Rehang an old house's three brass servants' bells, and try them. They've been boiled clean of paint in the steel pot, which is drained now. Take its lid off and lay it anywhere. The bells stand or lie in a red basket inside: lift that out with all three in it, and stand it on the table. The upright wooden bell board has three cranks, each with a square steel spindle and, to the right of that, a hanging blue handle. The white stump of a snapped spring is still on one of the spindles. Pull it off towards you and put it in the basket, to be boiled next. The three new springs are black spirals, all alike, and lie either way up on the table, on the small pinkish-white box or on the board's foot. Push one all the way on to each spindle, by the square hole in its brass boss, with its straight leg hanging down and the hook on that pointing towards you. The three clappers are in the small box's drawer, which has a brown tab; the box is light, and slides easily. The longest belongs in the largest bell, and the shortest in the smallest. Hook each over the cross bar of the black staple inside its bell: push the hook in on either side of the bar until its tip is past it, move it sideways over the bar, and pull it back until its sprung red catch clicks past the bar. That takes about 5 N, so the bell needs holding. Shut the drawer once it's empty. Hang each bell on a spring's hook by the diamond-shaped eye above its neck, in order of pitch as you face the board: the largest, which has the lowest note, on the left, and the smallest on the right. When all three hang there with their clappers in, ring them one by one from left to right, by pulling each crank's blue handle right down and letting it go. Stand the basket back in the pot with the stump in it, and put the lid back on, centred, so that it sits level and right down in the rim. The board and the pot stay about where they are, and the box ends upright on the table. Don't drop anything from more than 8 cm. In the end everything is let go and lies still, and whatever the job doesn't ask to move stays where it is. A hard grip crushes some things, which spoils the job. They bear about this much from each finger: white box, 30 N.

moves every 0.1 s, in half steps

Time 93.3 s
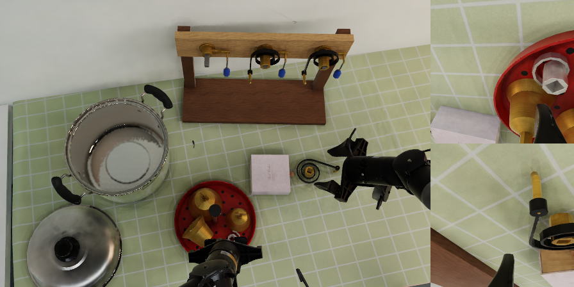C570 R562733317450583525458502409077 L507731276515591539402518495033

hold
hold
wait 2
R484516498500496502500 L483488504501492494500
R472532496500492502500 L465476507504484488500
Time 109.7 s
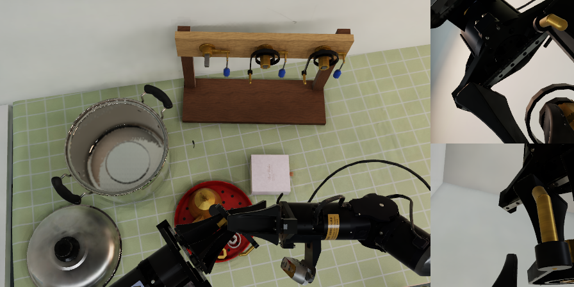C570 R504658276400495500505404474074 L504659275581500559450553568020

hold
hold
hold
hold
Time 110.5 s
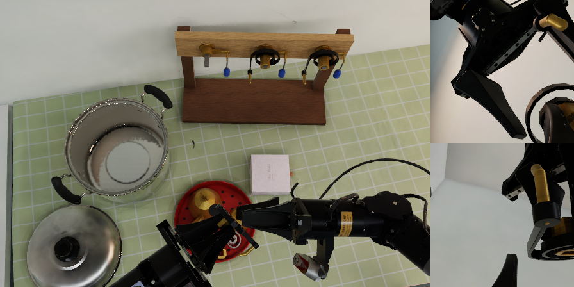C570 R510658278400495502504404474074 L504660275581500559450553568020

R569480510490522511500
R570470518487532516500
R571464529485540520500 L499498506489500490490
R573462539481544519500 L498496512481500479490
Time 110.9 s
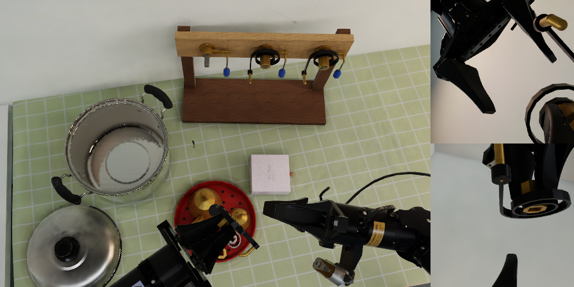C570 R521653280403487518508403476074 L505660275581500559451556568020

R576466544479546521500 L498492516472500470490
R578468544479546521500 L495490521469498463490
R581470542481546521500 L493490523465498461490
R583468543481546521500 L492490525466498459490
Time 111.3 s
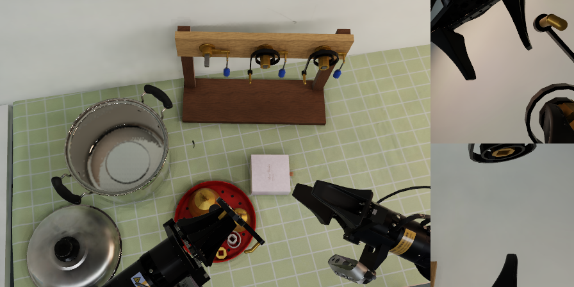C570 R533646286412479542514403481074 L505658278581494559464574557020

R585468541482544524500 L490492525464498458490
R585470541482544524500 L490492525464498458490
R561482527485530518500 L491498517474498470490
R563484527485530518500 L491498517476498470490
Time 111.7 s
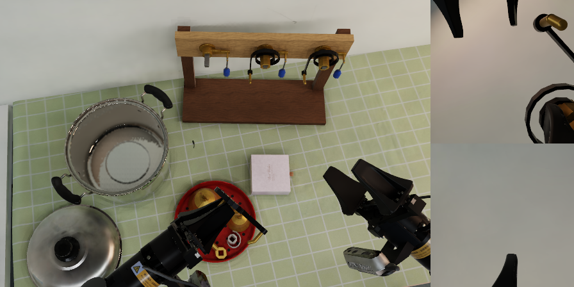C570 R544641292425474561521404484074 L504657282579489561479588543020

R573480529485534518500 L491498519472498468490
R559484523488528514500 L491500517477500474490
R565478524487530518500 L491498519476500470490
R573468525489532521500 L491496521473500466490
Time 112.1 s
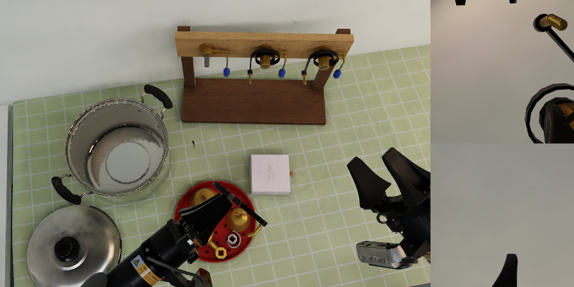C570 R554637295438471573526405485074 L504656285577486562492594532020

R558474519491526517500 L489498517478500472490
R548480515492522513500 L489498517476500470490
R545484513494520513500 L489498521473502466490
R533488507497514510500 L488498525470502459490
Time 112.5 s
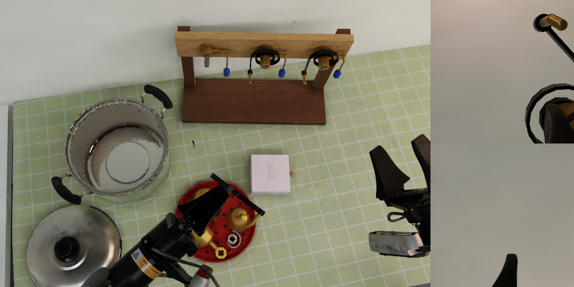C570 R561635298449471581531406486074 L503655287574482564508598519020

R522492501497508506500 L488498525468502455490
R512494498 L486498524468502455490
R509494495 L486500526466502455490
R507496495 L488500525468504455490
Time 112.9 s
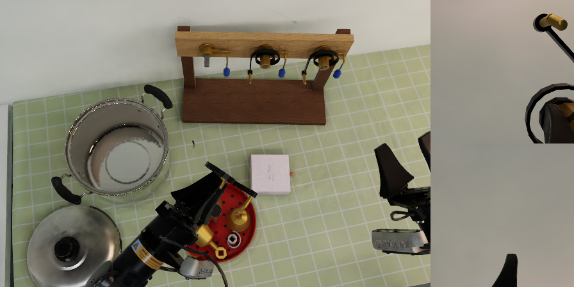C570 R562634299451471582532406486074 L501655292570476568531595502020

R507496495 L488498525468504455490
R507498497 L488498525470504455490
R504498499 L488500525471504453490
L486500524471504453490
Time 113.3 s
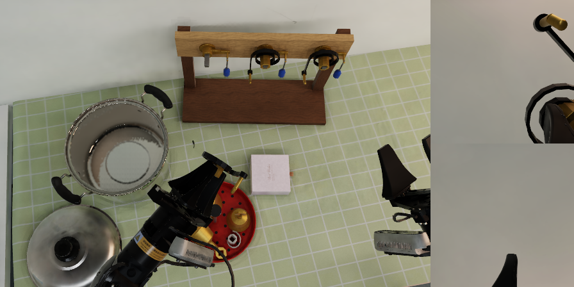C570 R563634298452470582533407486074 L500655296565472571552584485020

L486500524471504453490
L486500524471504453490
L486502526473504453490
L486500526474504454490
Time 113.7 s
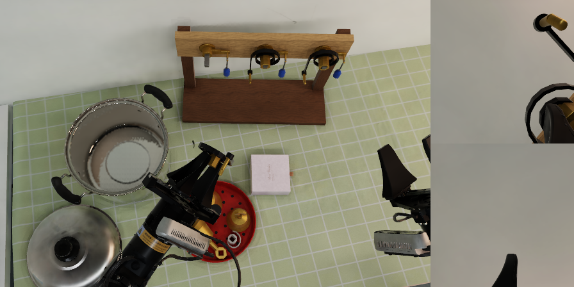C570 R563634298452470583533407486074 L499656301559470575570565471020

L486498526475504452490
L486498526475504452490
L486498528477504452490
L486498528477502452490
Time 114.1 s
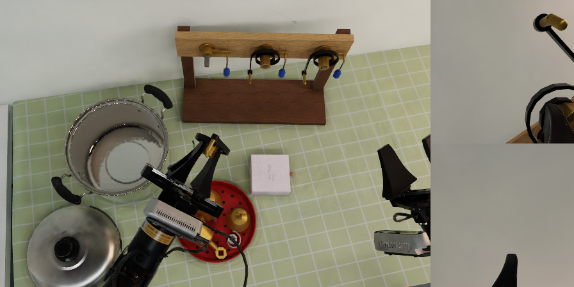C570 R563633298452470583533407486074 L497657305552468579583541462020

L486500528477502450490
L486500528479502450490
L486502528479502450490
L486502526479500452490
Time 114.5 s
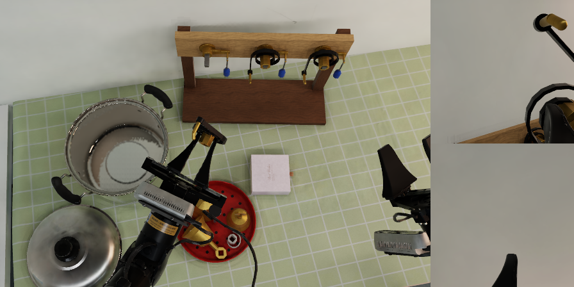C570 R563633298452470583533407486074 L496659310544467584590512458020

L486504526479500452490
L486504528481500451490
L486506528481500451490
L488506527483500451490
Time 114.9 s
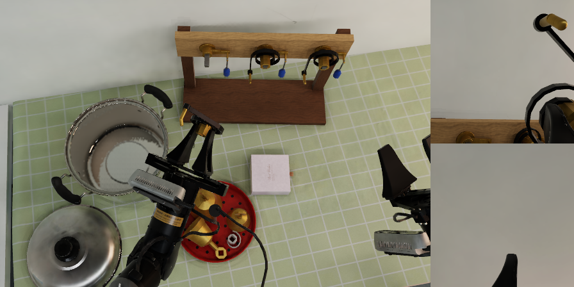C570 R563633298452470583533407486074 L495661315535468588589483458020

L488506527483500451490
L490508527483500451490
L490510527483500451490
L490510525485500451490
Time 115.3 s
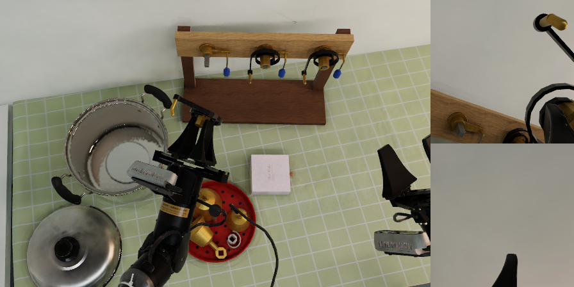C570 R563633298452470583533407486074 L494663320526470592581455462020

L490510525485500451490
L490512525485498451490
L492512525485498451490
L492514525487498452490
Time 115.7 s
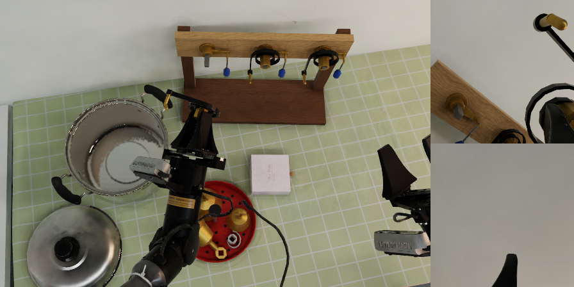C570 R563633298452470583533407486074 L493666325517473595565431469020

L493516523487498452490
L495518523487498452490
L495516523487498452490
L496518524487498452490
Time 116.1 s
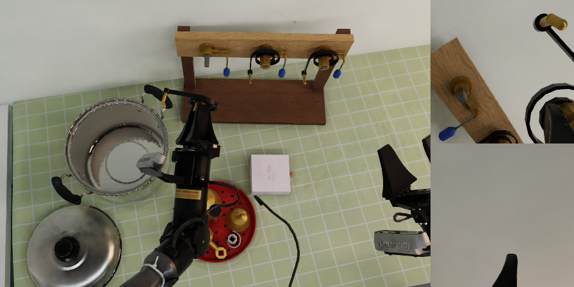C570 R563633298452470583533407486074 L492669329508478597543413476020

L496520524487500452490
L498524524487500452490
L500526524485498451490
L501526520486498456490
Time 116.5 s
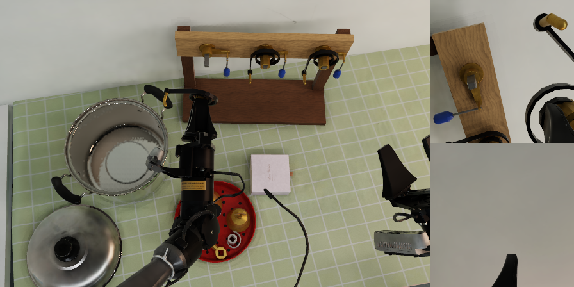C570 R563633298452470583533407486074 L492673333501484599517403484020

L501524518487498462490
L500520514491498468490
L501512508495500481490
L501508506496500483490
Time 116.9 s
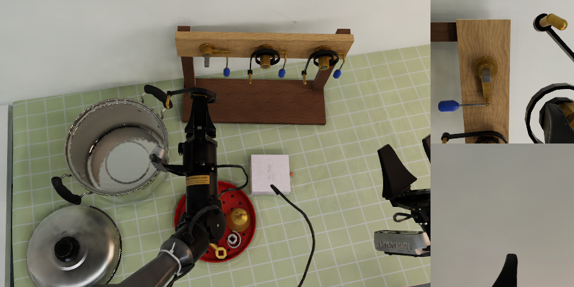C570 R563633298452470583533407486074 L492677335497489599500401489020

L503510508494500483490
L502512510493500481490
L502514510493500479490
L503510507496500485490
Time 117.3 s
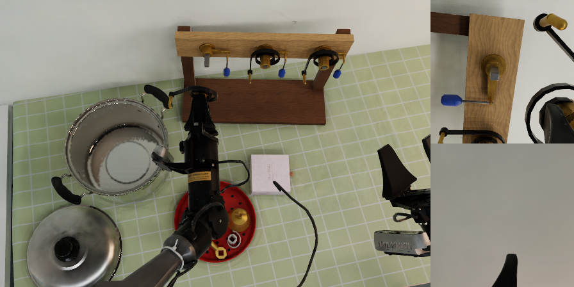C570 R563633298452470583533407486074 L492679337495493600488401492020

L503504505497500493490
L502500500
hold
hold
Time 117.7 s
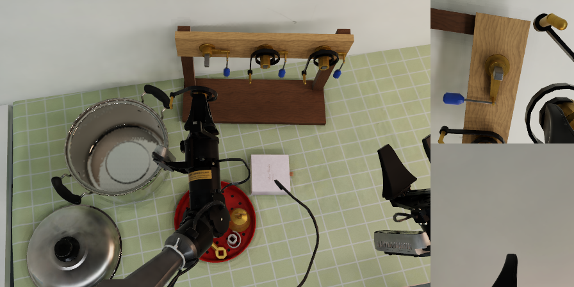C570 R563633298452470583533407486074 L492679338494494600486401493020

hold
hold
hold
hold
hold
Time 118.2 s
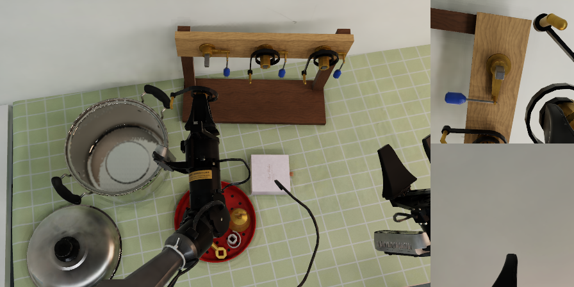C570 R563633298452470583533407486074 L492680338494494600487401494020

hold
L501508506496498483490
L502518514493496467490
L503526523491494454490
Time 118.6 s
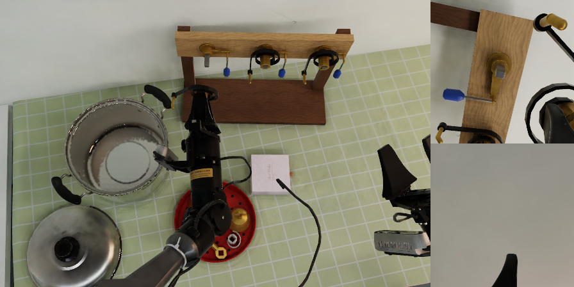C570 R563633298452470583533407486074 L492680339493496600477403495020

L502536525487494450490
L502542527485494449490
L502542527486492447490
L502538529488492448490
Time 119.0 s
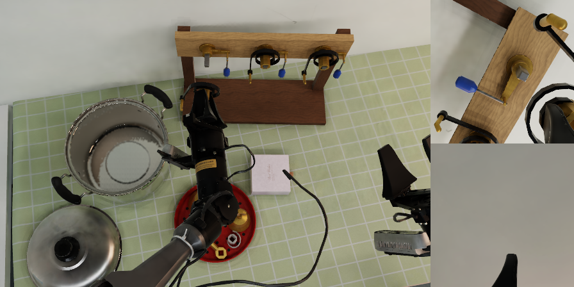C570 R563633298452470583533407486074 L493685342489506599452412500020

L502538527488490448490
L501532533490492456490
L501526536493494465490
L497520534494494475490
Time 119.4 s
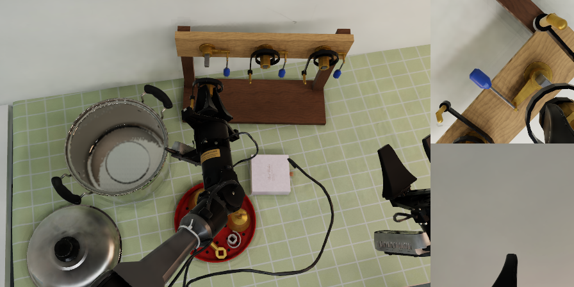C570 R563633298452470583533407486074 L495688347488513598434425502020

L495516532496496483490
L494512527497496492490
L494510525
L493508523
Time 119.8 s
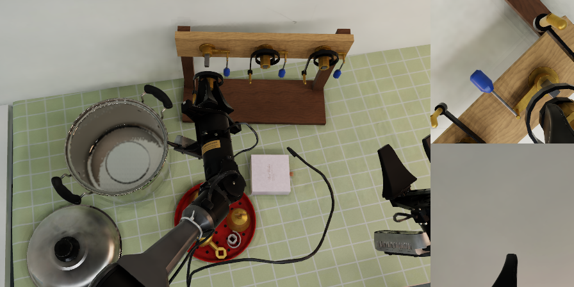C570 R563633298452470583533407486074 L495689350488515598430429502020

L493508523
L493510523
L493510517
L494510511
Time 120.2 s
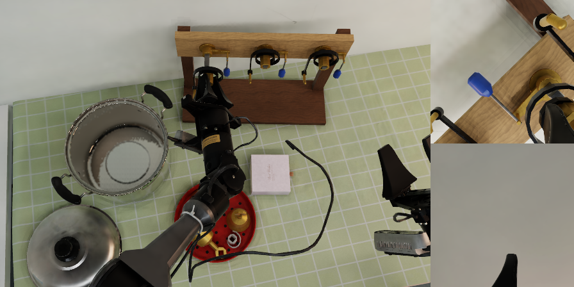C570 R563633298452470583533407486074 L495689353487515598430429502020

L495508507
L493508507
L493508507
L495508505
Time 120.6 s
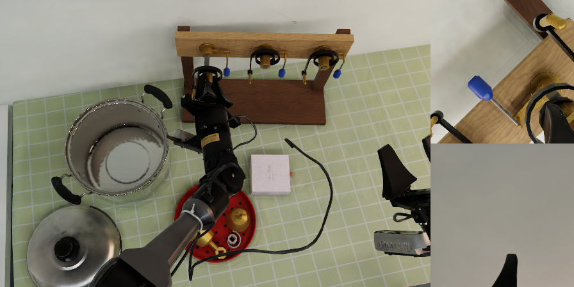C570 R563633298452470583533407486074 L494690353487515598430429502020

L497504504
hold
hold
hold
L499500506
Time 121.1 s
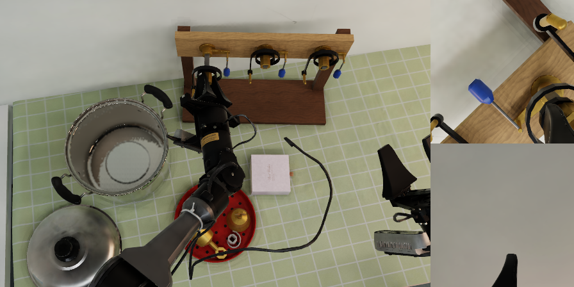C570 R563633298452470583533407486074 L494690354487515598430429502020

L498500512502502502490
L499500510
L501500510
L502496512
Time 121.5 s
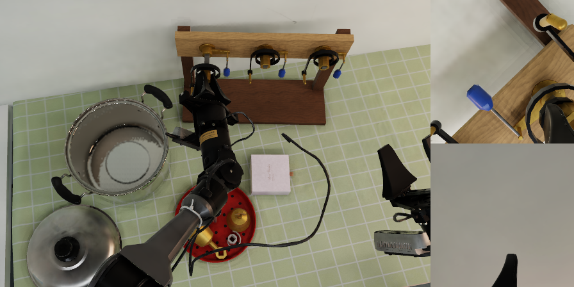C570 R563633298452470583533407486074 L494691355487516598430429502020

L502494510
L503496507
L504496503
L504498501
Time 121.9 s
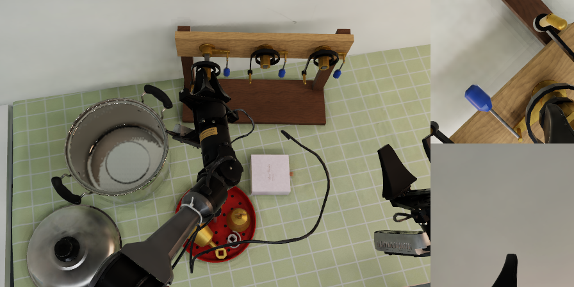C570 R563633298452470583533407486074 L494691356487515598430429502020

L504496501
hold
hold
hold
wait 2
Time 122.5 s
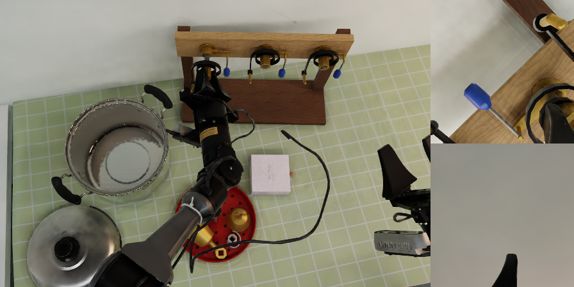C570 R563633298452470583533407486074 L494690357487515598430428502020

hold
L500502502
L497502504
L497502504
L497502504
L497500506
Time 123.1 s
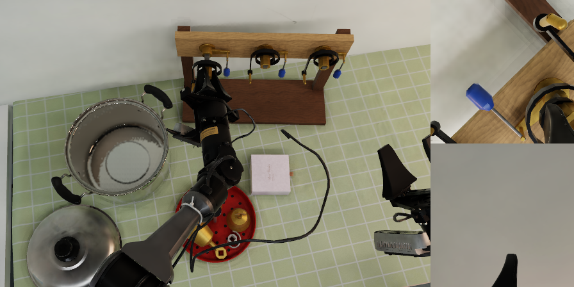C570 R563633298452470583533407486074 L494691357488515598430428502020

L497500506
L497500506
L495500505
L495500505
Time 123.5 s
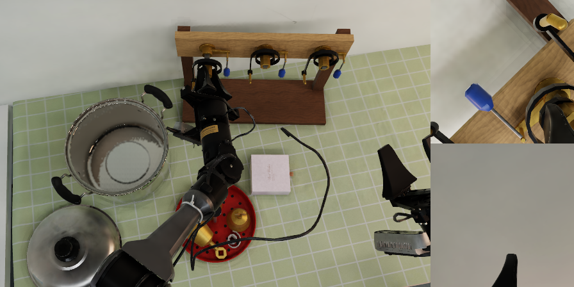C570 R563633298452470583533407486074 L494690358488515598430428502020

L495502505
L495502503
L498502502
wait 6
L498500514
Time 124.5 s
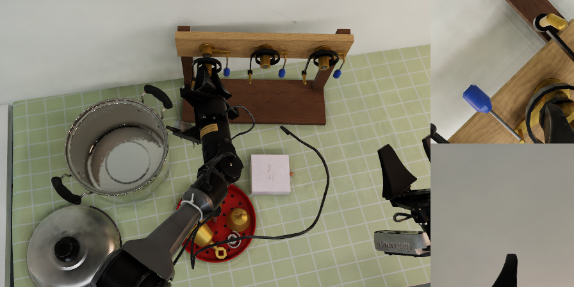C570 R563633298452470583533407486074 L494690359488514598430428502020

L498498526
L499498532
L501498533
L501498520
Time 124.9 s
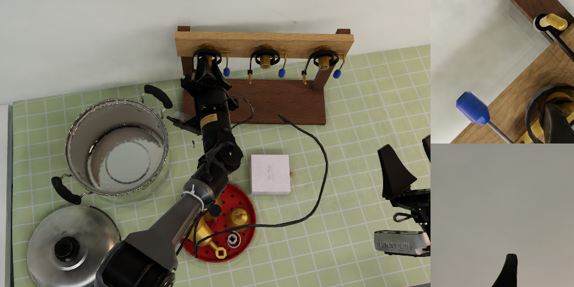C570 R563633298452470583533407486074 L494690364487514598431428502020

L501498508
L500500502500500500522
L499498504502502500522
L500500502502502500517
